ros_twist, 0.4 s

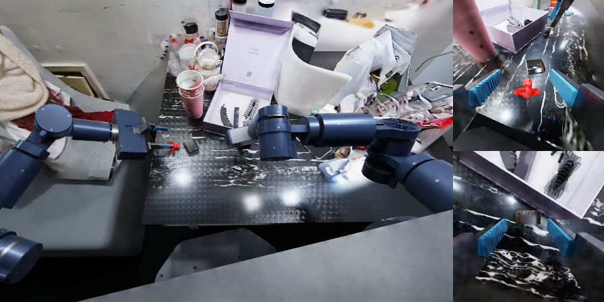R 516 -175 56, 34 1 -94, 5 -100 0, 56. L 578 90 76, 10 -81 -58, -99 -12 1, 69. Base. Head -12 62. Camera 152 -16 705, 47 -12 -88, -21 -98 2

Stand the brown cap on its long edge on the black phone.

right_twist: {linear: {x: 0.006, y: -0.005, z: -0.044}, angular: {x: 0.01, y: 0.00, z: -0.01}}
right_gripper: {position: 0.055}
left_twist: {linear: {x: 0.000, y: 0.000, z: 0.000}, angular: {x: 0.00, y: 0.00, z: 0.00}}
left_gripper: {position: 0.069}
cmd_vel: {linear: {x: 0.000, y: 0.000}, angular: {z: 0.000}}
head: {pan: 0.00, tilt: 0.00}
